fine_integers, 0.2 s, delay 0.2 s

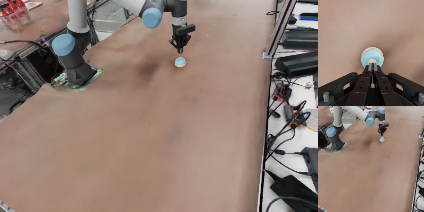R 530 295 94, 0 0 -100, -68 -73 0, 1. Camera 849 -543 636, -35 57 -74, 90 42 -11
52971,29490,9413,-29235,11474,-41,108

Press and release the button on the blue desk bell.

52666,29843,6054,-29237,11475,-7,4
